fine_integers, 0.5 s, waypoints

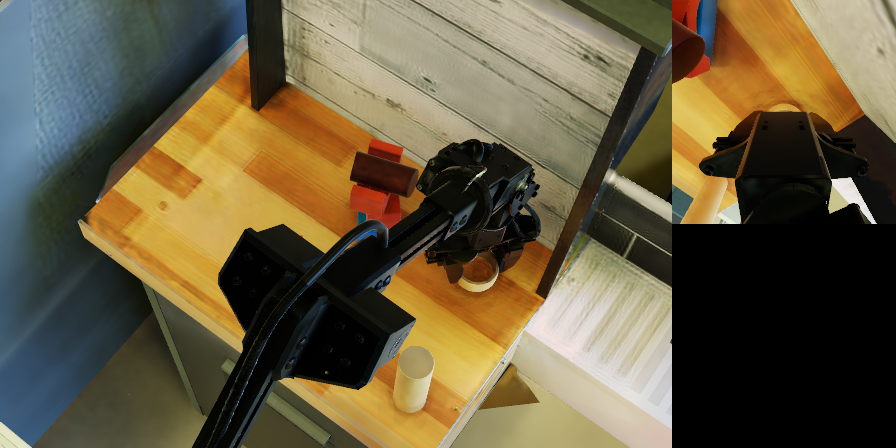R 419 7 30, 0 1 -100, 80 -60 -1, 39. Camera 26 -154 895, 35 29 -89, 64 -77 0
41915,696,2992,-27987,-14058,-24,3945

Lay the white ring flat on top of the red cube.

41646,1085,4928,-28054,-14058,-161,3342
